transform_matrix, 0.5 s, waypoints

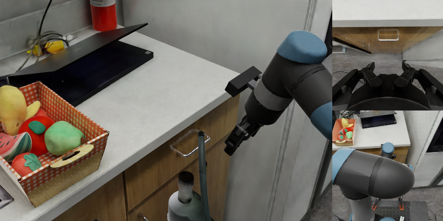R 539 10 176, 34 3 -94, 9 -100 0, 85. Camera 149 595 746, 60 -55 -58, -67 -74 0
matrix: 0.937 0.092 0.338 0.539 0.086 -0.996 0.033 0.010 0.340 -0.002 -0.941 0.176; gripper: 0.085

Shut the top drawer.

done
